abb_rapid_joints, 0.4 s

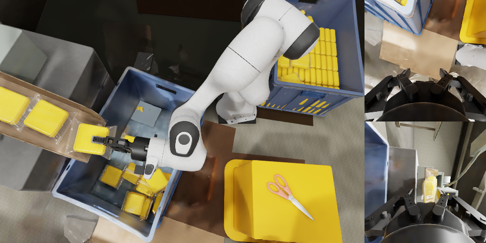R joints 30 -12 18 -136 -113 116 -6, 517 -71 481, 98 -15 9, -8 8 99, 65. L joints 0 -40 1 -153 1 112 46, 331 387 311, 0 0 -100, -100 1 0, 85. Camera 258 96 1152, 0 -33 -94, -100 0 0
T_ROB_R: MoveAbsJ [29.7,-12.3,17.5,-136.3,-113.3,116.2,-5.7], vmax, fine, tool0;
T_ROB_R: g_MoveTo 64.7;
T_ROB_L: MoveAbsJ [0.4,-40.2,0.8,-152.9,0.5,112.4,46.1], vmax, fine, tool0;
T_ROB_L: g_MoveTo 84.9;

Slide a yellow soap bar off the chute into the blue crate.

T_ROB_R: MoveAbsJ [29.7,-10.8,20.8,-142.4,-124.4,102.3,3.7], vmax, fine, tool0;
T_ROB_L: g_MoveTo 85.0;
